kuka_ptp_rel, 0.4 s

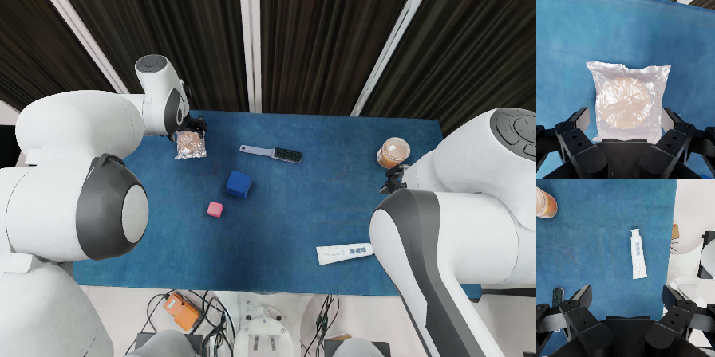R joints 1 -41 1 -153 1 113 44, 335 -240 322, 1 0 -100, -100 -3 -1, 85. L joints 1 36 1 -106 0 141 -52, 639 280 49, -1 0 -100, 17 -98 0, 85. Camera 181 7 883, 36 0 -93, 4 -100 2

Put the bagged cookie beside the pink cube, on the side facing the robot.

L: PTP_REL {A1 0.04, A2 1.55, A3 -0.02, A4 0.38, A5 -0.02, A6 1.18, A7 0.04}
